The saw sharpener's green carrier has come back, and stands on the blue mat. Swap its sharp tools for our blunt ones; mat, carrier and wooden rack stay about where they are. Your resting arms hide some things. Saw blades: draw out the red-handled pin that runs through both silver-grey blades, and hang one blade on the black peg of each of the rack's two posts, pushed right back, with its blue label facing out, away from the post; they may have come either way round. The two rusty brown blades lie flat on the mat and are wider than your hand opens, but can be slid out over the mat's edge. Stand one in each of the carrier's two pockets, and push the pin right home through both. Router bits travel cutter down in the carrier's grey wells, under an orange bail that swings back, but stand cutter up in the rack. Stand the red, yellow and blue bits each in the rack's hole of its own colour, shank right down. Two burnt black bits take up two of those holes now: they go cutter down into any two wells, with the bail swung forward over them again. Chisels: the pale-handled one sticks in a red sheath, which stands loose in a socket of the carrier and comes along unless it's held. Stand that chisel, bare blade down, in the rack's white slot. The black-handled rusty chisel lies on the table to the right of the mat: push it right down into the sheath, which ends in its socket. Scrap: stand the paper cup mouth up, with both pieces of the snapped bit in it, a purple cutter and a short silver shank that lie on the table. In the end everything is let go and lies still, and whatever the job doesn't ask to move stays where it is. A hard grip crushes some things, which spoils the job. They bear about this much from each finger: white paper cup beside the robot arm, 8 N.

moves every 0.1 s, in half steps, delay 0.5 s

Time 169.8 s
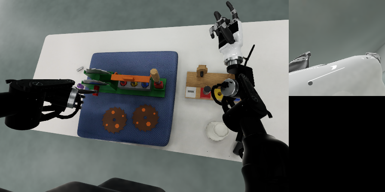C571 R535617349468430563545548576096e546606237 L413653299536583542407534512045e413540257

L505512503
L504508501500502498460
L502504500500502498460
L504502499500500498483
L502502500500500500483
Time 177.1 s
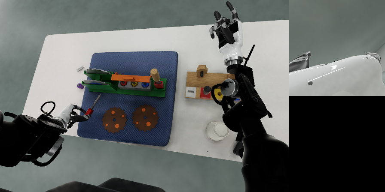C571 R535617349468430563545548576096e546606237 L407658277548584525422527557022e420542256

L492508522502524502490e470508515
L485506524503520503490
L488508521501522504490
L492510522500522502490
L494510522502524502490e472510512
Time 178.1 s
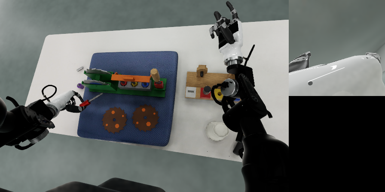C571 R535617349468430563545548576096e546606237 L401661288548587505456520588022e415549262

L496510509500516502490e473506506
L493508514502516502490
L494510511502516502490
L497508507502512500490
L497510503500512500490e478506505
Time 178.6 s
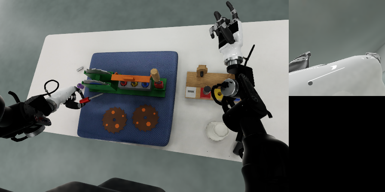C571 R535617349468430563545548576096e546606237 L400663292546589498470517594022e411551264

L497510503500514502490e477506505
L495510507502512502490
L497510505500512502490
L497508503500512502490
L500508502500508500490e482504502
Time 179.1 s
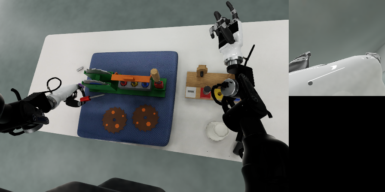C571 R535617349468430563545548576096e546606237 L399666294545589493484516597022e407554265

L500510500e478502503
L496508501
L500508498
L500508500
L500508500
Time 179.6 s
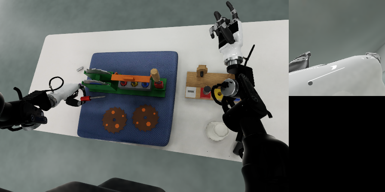C571 R535617349468430563545548576096e546606237 L399668295542590488496515599022e404556266

L502508500
L502508500
L500508500
L500508500e488504501
L502506500e488502501
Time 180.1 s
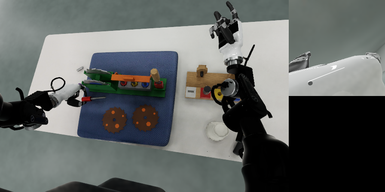C571 R535617349468430563545548576096e546606237 L398670296542590489496515599022e402557267

hold
hold
hold
hold
L500500500500500500517
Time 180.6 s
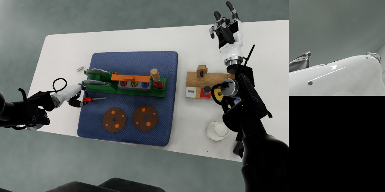C571 R535617349468430563545548576096e546606237 L398672295542590488496515599022e401559267

L500500500500500500517
L500500500500500500513
L500500500500500500505
L498498500
L498494500
L494486501
L492482500
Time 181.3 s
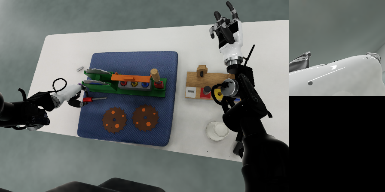C571 R535617349468430563545548576096e546606237 L398672295542590489496515599028e400558267

L490478502
L488474503
L488472503
L492472502502502500500
L494472501504504499500
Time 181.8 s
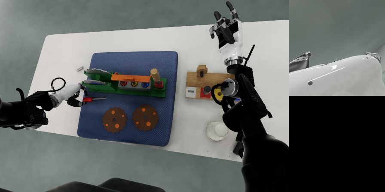C571 R535617349468430563545548576096e546606237 L397670296542590489496514599030e400557267

L496470499505506497500e472474485
L498470498505506497500e468472484
L495468503505502497500
L497470503505504497500
L504472501505506497500
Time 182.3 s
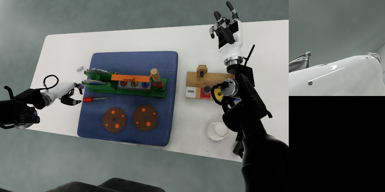C571 R535617349468430563545548576096e546606237 L394664296542590489497514599030e398552265

L506472499505506497500
L508470500505506497500e473472479
L506472501505506497500e469472478
L507470505505502497500
L513474501503504497500
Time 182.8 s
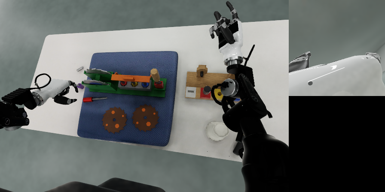C571 R535617349468430563545548576096e546606237 L394656296543590491503509600030e393545261

L516474501503506497500
L516476501503506497500e482480481
L518478500504506499500e479482480
L517478503505504497500
L523480501505506497500
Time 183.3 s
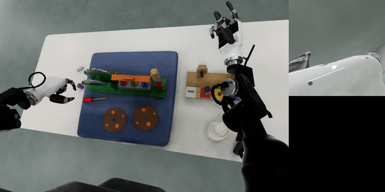C571 R535617349468430563545548576096e546606237 L396650297545589492508505600030e390540257

L521482502503504497500
L523484501502504498500e486488485
L525484501503506497500e482488483
L523482503503504497500
L523486501504504499500
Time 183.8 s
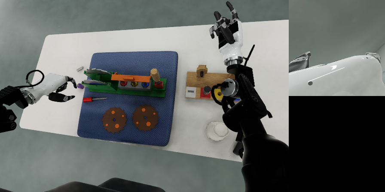C571 R535617349468430563545548576096e546606237 L400644297546589493513501599030e387536253

L525488501502504500500e487492488
L527488500502504498500e481494486
L523486503503502497500
L525490501
L525492501502504500500e486498493
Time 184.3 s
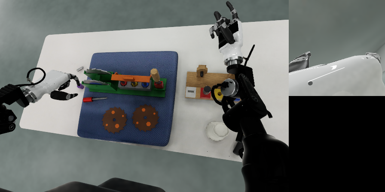C571 R535617349468430563545548576096e546606237 L406640298547588494518497598030e386534251

L527492500502506500500e478502492
L523492501502502498500
L525492501502502498500
L525494501502504498500
L527494500e483506497
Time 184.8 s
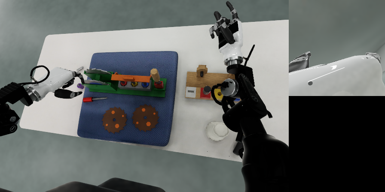C571 R535617349468430563545548576096e546606237 L413637298548588495521494598030e385532249

L527496500502504500500e477508497
L519498502
L522500499500502500500
L524498499
L527498500500504500500e486510503
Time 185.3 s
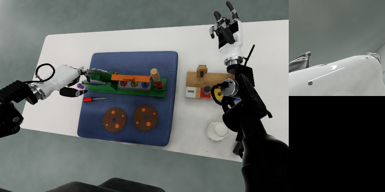C571 R535617349468430563545548576096e546606237 L420635299549587495525492597030e383532248

L527500500502504500500e478514505
L519502504502500498500
L525502501
L525500503500502500500
L525500503500504500500e493512508
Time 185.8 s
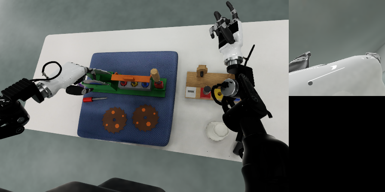C571 R535617349468430563545548576096e546606237 L427633300549587495527490596030e382533249

L525502503500504500500e488516509
L519506504500500500500
L523504503502502500500
L525504503
L525504503500504500500e499516513
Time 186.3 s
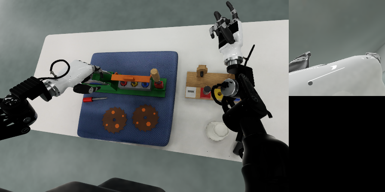C571 R535617349468430563545548576096e546606237 L435633301551586495530488595030e381535251

L527504502e495518513
L522508506500500500500
L521508504
L525508503500504500500
L528508504e503518514
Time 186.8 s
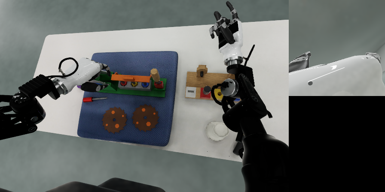C571 R535617349468430563545548576096e546606237 L441632302551586495532486594030e382538253

L528508504500504500500e501522516
L517512504
L520512508500502500500
L524514507502504500500
L526516507
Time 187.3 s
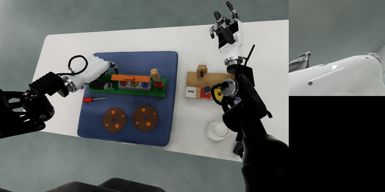C571 R535617349468430563545548576096e546606237 L448633304552585495534485593030e384541256

L524514505e505524515
L513522503e497528515
L496534501
L497532497
L502522508
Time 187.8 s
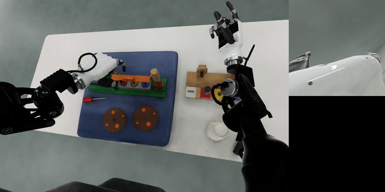C571 R535617349468430563545548576096e546606237 L454635307552585496535483592030e386545259

L502512520
L504506526
L504506518e491518506
L503508514e491518506
L496508519
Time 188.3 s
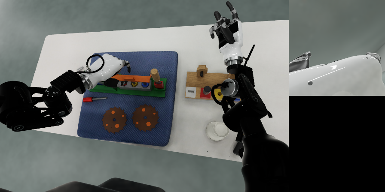C571 R535617349468430563545548576096e546606237 L456640308552585496536483592030e387551263

L500496529
L502496520
L504498520
L505500522
L505500525
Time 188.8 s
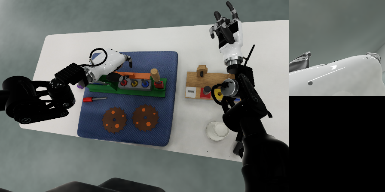C571 R535617349468430563545548576096e546606237 L457640314552585495536483592030e387554264

L506502517
L504504518
L505506522
L505508525
L506506517
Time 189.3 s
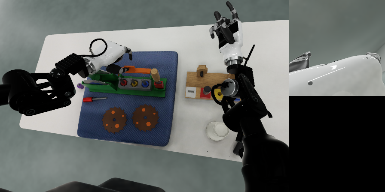C571 R535617349468430563545548576096e546606237 L458639321552585496536483592030e387555265

L505510515
L506512519
L505514522
L505512515
L505514513
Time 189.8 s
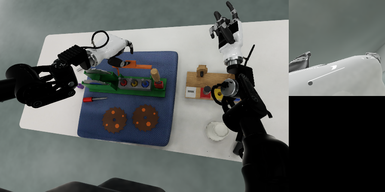C571 R535617349468430563545548576096e546606237 L458640327552585496535483592030e390558266

L506514511
L504516511
L506514511
L506514509
L505510503
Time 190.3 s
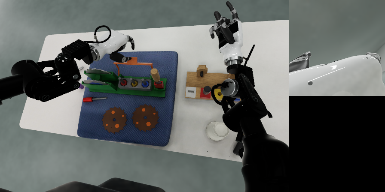C571 R535617349468430563545548576096e546606237 L459642332552585496535483592030e392561267

L503504503
L504500507
L506500509
L505502505
L505502505
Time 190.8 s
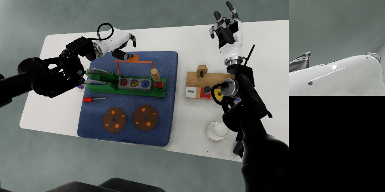C571 R535617349468430563545548576096e546606237 L459644336552585496535483592030e394565268

L505500505
L505500503
L505502503
L503502505
L505502503
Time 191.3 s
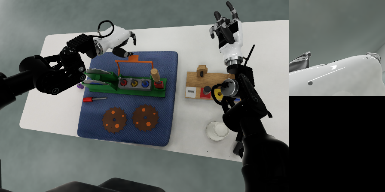C571 R535617349468430563545548576096e546606237 L460644339552585496535483592030e395566269

L504502501
L503494497
L503484497
L503486497
L502494498
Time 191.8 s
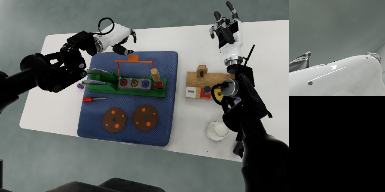C571 R535617349468430563545548576096e546606237 L460644341552585496535483592030e396567269

hold
hold
hold
L497490497
L493480495
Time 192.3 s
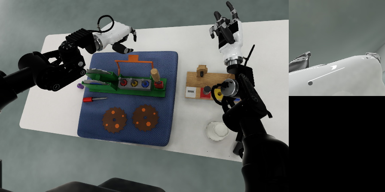C571 R535617349468430563545548576096e546606237 L460642341552585495536483592030e396566269

L487474495498498500500
L484476493498496500500
L484476491498496500500
L483478489
L481480490498496500500
L479482490
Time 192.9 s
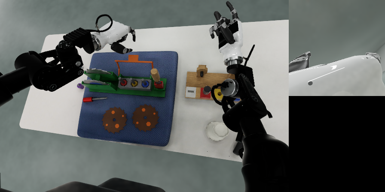C571 R535617349468430563545548576096e546606237 L460639340552585495536484592030e395564268

L477484489498498500500
L475486489498496500500
L475486489
L477486489498498502500
L477488489498496502500
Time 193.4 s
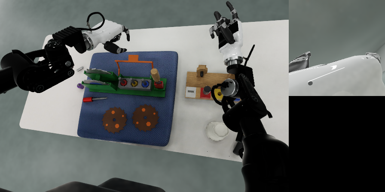C571 R535617349468430563545548576096e546606237 L456634337552585495533486593030e391558266

L477490487
L477490487498498500500
L475490489
L475492487498496500496
L475494487
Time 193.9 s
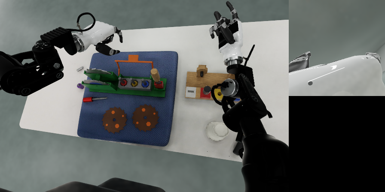C571 R535617349468430563545548576096e546606237 L450631334551586495531488594031e386554264

L477494487498498500500
L475494487
L475494487498496500500
L475496487
L474496485
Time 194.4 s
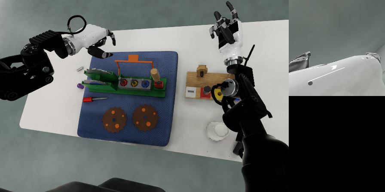C571 R535617349468430563545548576096e546606237 L444629330551586494528489595031e381551261

L474496485498498500500
L477496487
L477498487498496500500e474502485
L476500485e472504485
L474504483
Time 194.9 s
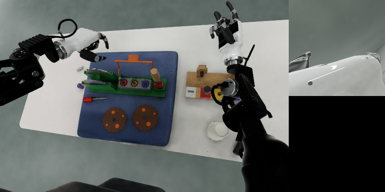C571 R535617349468430563545548576096e546606237 L438628327551586494526491596031e376549257

L472504484496496501500
L475500487
L477502487
L476504485498498500500
L478504484
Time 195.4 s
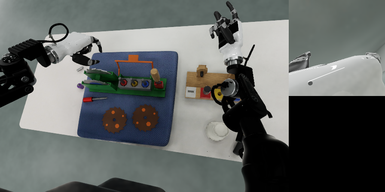C571 R535617349468430563545548576096e546606237 L432627323551586494524492597031e370548254

L476504485498496500500
L476504485
L476504485498496500500
L479506486
L479508486
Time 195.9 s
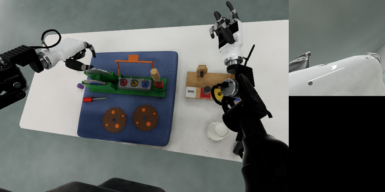C571 R535617349468430563545548576096e546606237 L426628320551586494522494597030e366548250

L478510484498496500500
L480510484
L488506492
L490506492498498500500
L488510490
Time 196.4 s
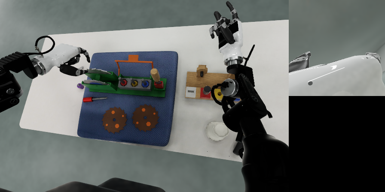C571 R535617349468430563545548576096e546606237 L420630316550586494519496598030e362548247

L488510490
L490510490498498498500
L492512490
L492512491498498500500
L492510491
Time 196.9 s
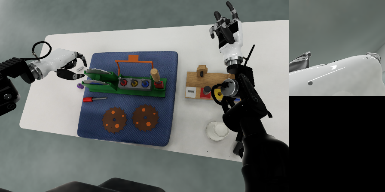C571 R535617349468430563545548576096e546606237 L416632313550586494517497598030e359548244

L494510493498498500500
L494512493
L497512495
L495510495498498500500
L497508495
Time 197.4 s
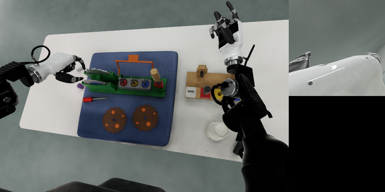C571 R535617349468430563545548576096e546606237 L414634311550586494516498599030e358549243

L497508495
L497508495
L497508497
L499510496498498500500
L499510496
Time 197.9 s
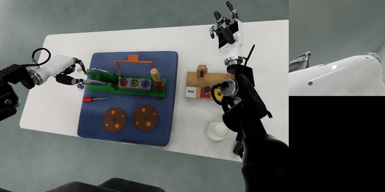C571 R535617349468430563545548576096e546606237 L413636310550586494514499599030e357550243

L499510494
L499510494
L499510494
L499510496498498500500
L499508496
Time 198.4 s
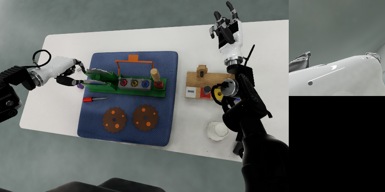C571 R535617349468430563545548576096e546606237 L412638310550586494513499599030e357550244

L501506496
L502504498
hold
hold
hold
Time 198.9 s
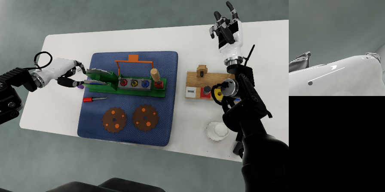C571 R535617349468430563545548576096e546606237 L412639309550586494512500599030e357551244

L504506499
L508510498
L507510496
L507510496
L508510498
L508510498
L506508499
L504506499
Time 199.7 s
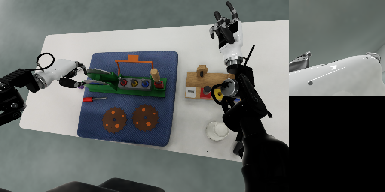C571 R535617349468430563545548576096e546606237 L412641309550586494512500599030e358551245

L504506499
L504506499
L504506499
L504506501
L504508501
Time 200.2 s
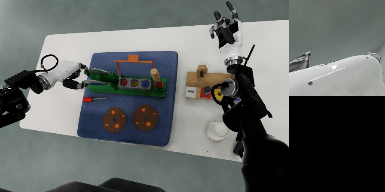C571 R535617349468430563545548576096e546606237 L414643308550586494512500599030e359552247

L504508499
L504506499
L506506499
L506506499
L504504499498500502471
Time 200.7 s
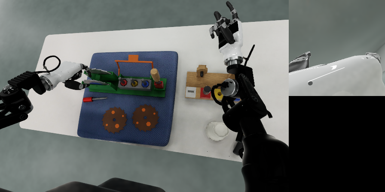C571 R535617349468430563545548576096e546606237 L415645308550586494512500599030e360553248

L502502500498500502471
hold
hold
hold
hold
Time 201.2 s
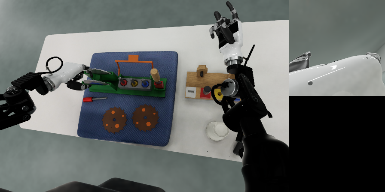C571 R535617349468430563545548576096e546606237 L416646308550586494512500599018e361553249

R497494495500498498500 L500488502
R492486491499494496500 L500476502
R493486485499494494500 L500470502
R494490483497494495500 L500468502
R492492483497492497500 L498468502
R492492483499494494500 L498468502
R490496482499494494492 L500470502
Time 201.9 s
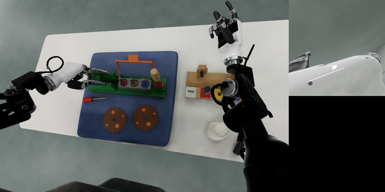C571 R534616349467430563544548576096e548606236 L416645308549587493512501599003e361553249

R490496480497492495492 L500470502
R492498481497492495494 L500468502
R492496481499494494500 L500468502
R490498482499494494495 L500468502
R488498480497492495500 L498470502
